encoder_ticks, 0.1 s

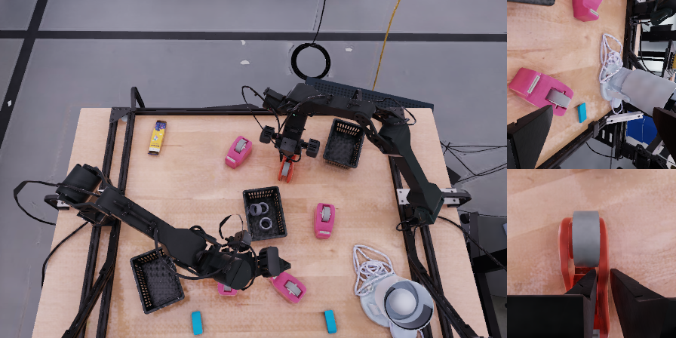R joints -33 135 109 -71 -25 -107, 178 -70 35, -40 15 -90, 31 95 1, 9. L joints -27 106 75 -10 -24 -109, -175 -14 166, 4 -81 -59, 2 -59 81, 84. Camera -302 61 1060, 40 -3 -92, -1 -100 3
1667,3590,3290,1241,1766,828,9,1735,3248,2902,1937,1769,811,84

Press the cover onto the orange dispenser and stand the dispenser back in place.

1667,3587,3284,1248,1767,827,0,1735,3248,2902,1937,1769,811,85
